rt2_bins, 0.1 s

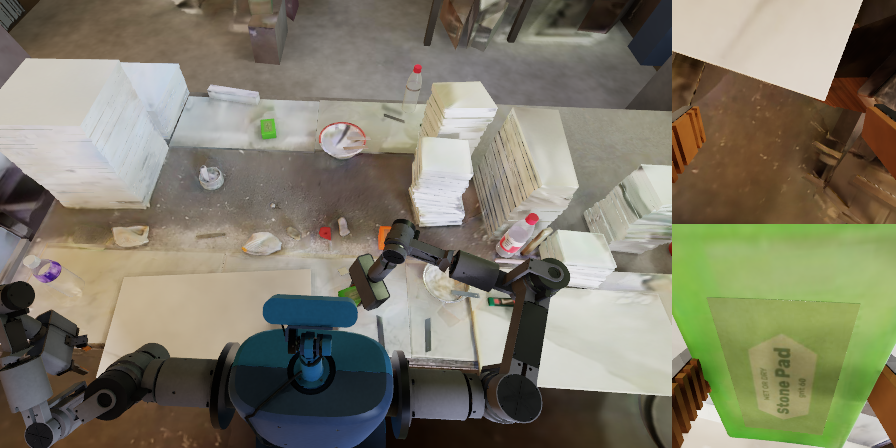R 294 -101 50, 0 26 -97, -91 -41 -11, 55. L 70 639 67, -18 -25 -95, -87 -41 27, 68. Camera -103 -46 1084, 53 2 -85, 4 -100 1

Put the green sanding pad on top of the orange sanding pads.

0 130 128 130 124 135 130 76 128 128 128 128 128 128 1
